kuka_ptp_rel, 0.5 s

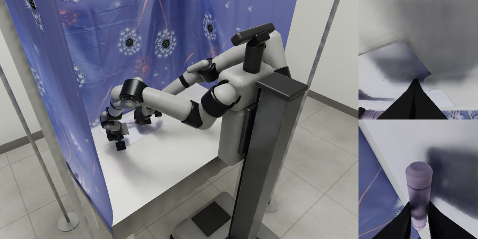R joints -54 -38 -116 -22 -117 -32 -14, 512 209 38, 67 17 -72, -74 20 -64, 20. L joints 57 150 38 -97 -62 -19 12, 458 342 13, 32 -17 -93, 31 95 -6, 0. Camera -526 704 894, 64 -48 -60, -60 -80 0

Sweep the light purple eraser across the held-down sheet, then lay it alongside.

R: PTP_REL {A1 -2.69, A2 6.37, A3 -2.85, A4 -1.64, A5 -3.09, A6 8.04, A7 -0.24}
R: GRIP(0.0)
L: PTP_REL {A1 0.02, A2 0.03, A3 0.00, A4 0.07, A5 0.01, A6 -0.01, A7 0.05}
